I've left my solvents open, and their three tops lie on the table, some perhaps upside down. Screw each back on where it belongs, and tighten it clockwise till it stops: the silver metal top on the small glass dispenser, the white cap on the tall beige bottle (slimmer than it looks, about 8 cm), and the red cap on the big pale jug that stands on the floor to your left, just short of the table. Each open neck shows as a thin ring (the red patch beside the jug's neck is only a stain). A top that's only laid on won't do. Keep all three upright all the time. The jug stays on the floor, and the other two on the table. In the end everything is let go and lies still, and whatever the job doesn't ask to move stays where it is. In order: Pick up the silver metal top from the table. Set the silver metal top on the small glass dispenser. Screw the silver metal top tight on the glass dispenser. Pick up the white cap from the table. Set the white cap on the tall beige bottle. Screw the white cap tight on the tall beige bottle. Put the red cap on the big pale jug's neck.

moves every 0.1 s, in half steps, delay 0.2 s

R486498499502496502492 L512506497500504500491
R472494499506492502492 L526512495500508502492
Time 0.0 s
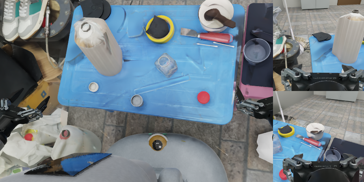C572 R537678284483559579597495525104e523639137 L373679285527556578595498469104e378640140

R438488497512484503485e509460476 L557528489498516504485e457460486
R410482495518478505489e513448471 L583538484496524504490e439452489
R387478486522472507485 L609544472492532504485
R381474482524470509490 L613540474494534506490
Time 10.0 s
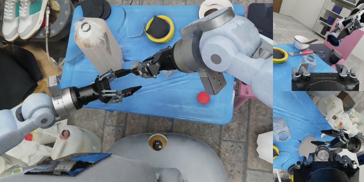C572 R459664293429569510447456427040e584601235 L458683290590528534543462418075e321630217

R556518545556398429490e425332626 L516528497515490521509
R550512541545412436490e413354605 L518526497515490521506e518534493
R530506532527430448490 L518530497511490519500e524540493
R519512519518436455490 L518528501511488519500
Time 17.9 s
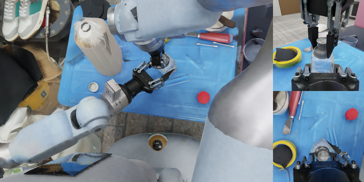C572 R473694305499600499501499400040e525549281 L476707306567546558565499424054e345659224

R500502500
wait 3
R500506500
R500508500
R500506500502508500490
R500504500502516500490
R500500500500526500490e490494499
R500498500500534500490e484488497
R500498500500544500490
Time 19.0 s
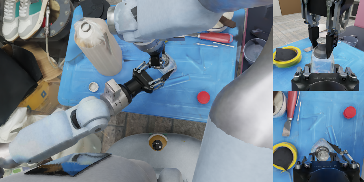C572 R473694305499600500488500401040e526549281 L476707306567546558565499424054e345659224

R500502500500552500490
R498506500500554500490e490500503
R500500500500500500490
R500500500500500500490
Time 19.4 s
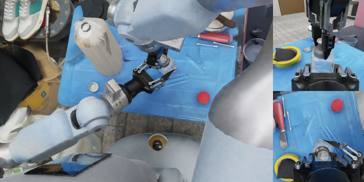C572 R473694305499600500454500411040e525549281 L476707306568546557565499424054e345659224

R500500498500514500490
R500500498500506500490
R500504498500494500490
R500506498498490500490
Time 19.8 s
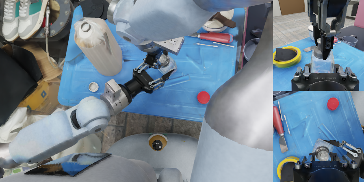C572 R473694305499600501454500411040e524548281 L476707306567546558565499424054e345659224

R500506498498508500490
R500506500500528500490e484492501
R500506498500536500490e484492499
R500506498500536500490
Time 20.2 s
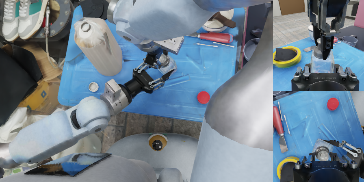C572 R473694305499600500448500415040e523548281 L476707306567546558565499424054e345659224

R500506498500520502490
R500506498
R500504498
R500504498
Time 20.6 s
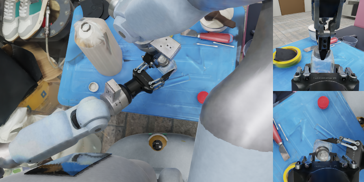C572 R473694305499600501436500424040e521547281 L476707306567546558565499424054e345659224

R500506498
R500506498
R500506498
R500506498
R500506498500512500490
R500502498500524500490
R500500500500500500490
R500500500500500500490
R500498498500506500490
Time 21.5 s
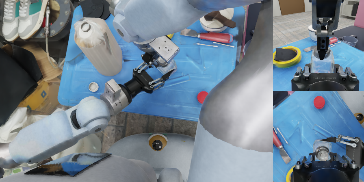C572 R473694305500600501431500427040e521547281 L476707306567546558565499424054e345659224

hold
R500498500500500500523 L500500500500500500540
R500496500500500500523 L500500500500500500540
R500498500500500500519 L500500500500500500533
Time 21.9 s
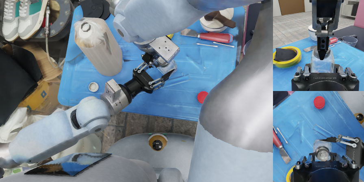C572 R473694305500600501429500429043e521547281 L476707306568546558565499424059e345659224

R500498498500500500506 L500500500500500500514
hold
hold
hold
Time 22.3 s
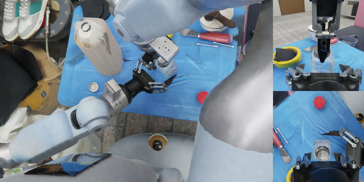C572 R473694305500600501429500429062e521546281 L476707306568546558565499424092e345659224

hold
L498498500
R500496500
R500498500500500500464 L500500500500500500460
R498500500500500500464 L500500500500500500460
R498500500500500500474 L500500500500500500460
R500500500500500500487 L500500500500500500472
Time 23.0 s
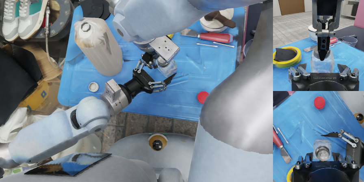C572 R473693305500600501429501429040e521546280 L476707306568546557565499424063e345659224

R500500500500500500487 L500500500500500500482
R500500500500500500487 L500500500500500500482
L500500500500500500482
R500504500498500500490
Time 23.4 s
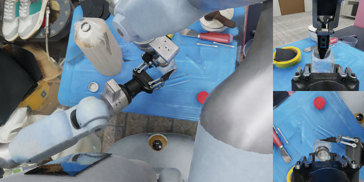C572 R473693305500600501429501429040e521546280 L476707306568546558565499424054e345659224

R500506500
R500508500
R498506500500508502490
R500504500500518502490
R500502500500530500490
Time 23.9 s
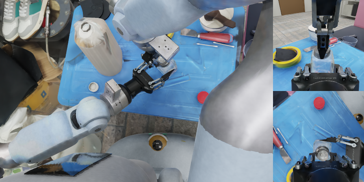C572 R473693305500600500428500431040e522546281 L476707306568546558565499424054e345659224

R500500500500538500490e518512501
R500500500500548500490e528518503
R498502500500556502490
R500500500500500500490
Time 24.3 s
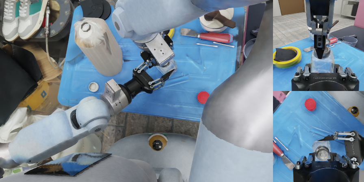C572 R473693305500600500411500454040e523547281 L476707306568546557565499424054e345659224

R500500500500500500490
R500500498500514500490
R500500498500508500490
hold
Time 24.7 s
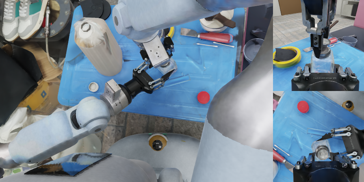C572 R473693305500600501407500463041e525548281 L476707306568546557565499424054e345659224

hold
R500500498500496500490
R500500498500490500490
R500498498500492500490
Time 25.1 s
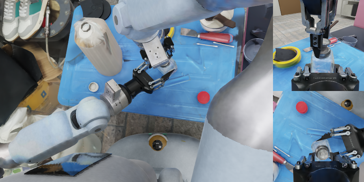C572 R473693305500600501407500463041e525548281 L476707306568546557565499424054e345659224

R500496498e524516501
R502496498e528518501
R500498498
R498496498
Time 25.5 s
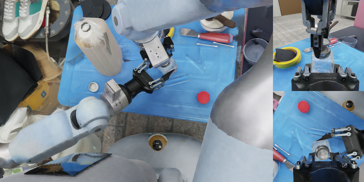C572 R473693305500600501408500460041e527549281 L476706306568546557565499424054e345659224

R498496498
R500496498
Re510506499 L498504500
Re510506499 L498504500
R500500500 L496506500
L496506500
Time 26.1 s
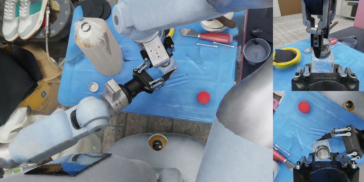C572 R474693305500600501408500460041e529550281 L476706306568545557565499424054e345659224

L496506500
L496506500
L496506500
L496506500
L496506500
L496506500
R500504500 L496506500
R500506500 L496506500
R500508500 L496504502
R500510500500510500490 L498502502
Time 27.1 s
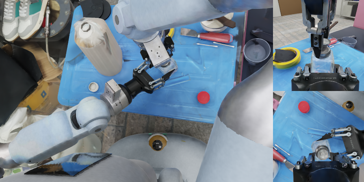C572 R474693305500600501409500459041e529551281 L476706306568546557565499424054e345659224

R502510500500518500490 L498500502
R502510500500528500490e514518503
R500500500500500500490
R500500500500500500490
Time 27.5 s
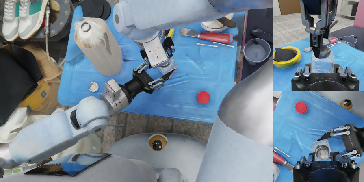C572 R473693306500600501405500470041e530552281 L476707306568546557565499424054e345659224

R500500500500508500490
hold
hold
hold
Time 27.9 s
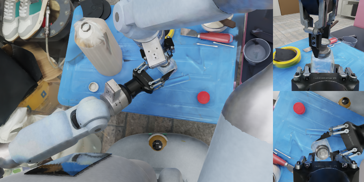C572 R473693306500600501405500470041e531553281 L476707306568546557565499424054e345659224

R502500500500500500522 L498500500500500500540
R502500500500500500522 L498500500500500500540
R502500502500500498518 L500496498500500500533
R502500502502500498506 L504494498500500498514
